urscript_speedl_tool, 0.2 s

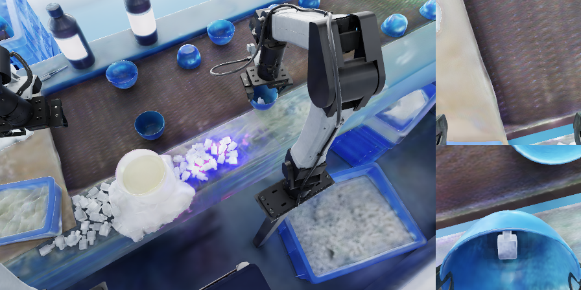R 132 643 528, 1 100 0, 97 -1 25, 84. L -429 574 370, -6 97 24, 97 0 22, 97. Camera 712, 0 87 49, 100 0 0

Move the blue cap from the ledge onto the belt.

speedl(in_tool([0.154, -0.179, 0.018, -0.03, -0.07, -0.56]), a=5) # right
rq_move(48) # right
speedl(in_tool([0.000, 0.000, 0.000, 0.00, 0.00, 0.00]), a=5) # left
rq_move(1) # left
